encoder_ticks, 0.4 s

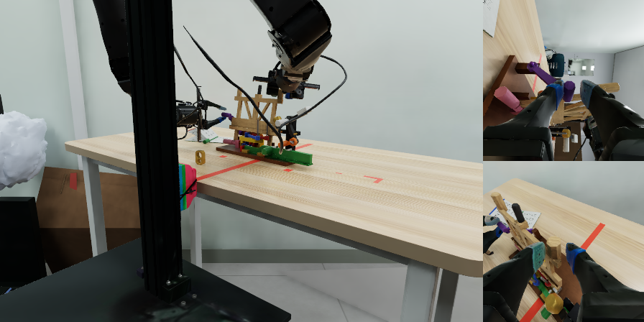R joints 27 30 -47 76 45 11 -12, 402 -33 176, 68 63 -38, 64 -76 -13, 24. L joints -18 -2 -40 34 -78 -39 54, 389 168 110, 92 -39 -2, 3 2 100, 20. Camera -400 -547 230, 75 61 -25, 63 -77 0
2358,2385,1517,2918,2558,2178,1911,24,1841,2023,1593,2435,1161,1610,2665,20

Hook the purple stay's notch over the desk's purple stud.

2338,2413,1523,2954,2564,2176,1912,23,1872,2034,1582,2487,1155,1637,2679,20
